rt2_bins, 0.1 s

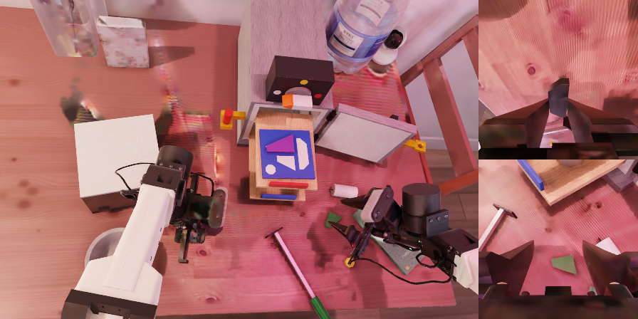R 345 -145 78, 42 54 -73, 79 -62 -1, 57. L 327 144 61, -9 -44 -89, 99 -17 -2, 20. Camera 147 201 847, 38 -16 -91, -6 -99 15

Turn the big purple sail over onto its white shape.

0 127 125 121 128 129 136 91 127 130 128 128 128 143 230
